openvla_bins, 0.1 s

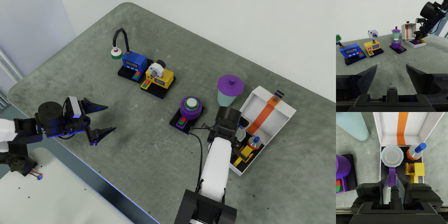R 195 107 820, 29 19 94, 71 61 -34, 18. L -199 21 808, 85 -16 50, 41 79 -46, 83. Camera 821, 0 -50 -87

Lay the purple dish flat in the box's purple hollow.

127 129 130 131 130 127 9 128 128 128 128 128 128 242
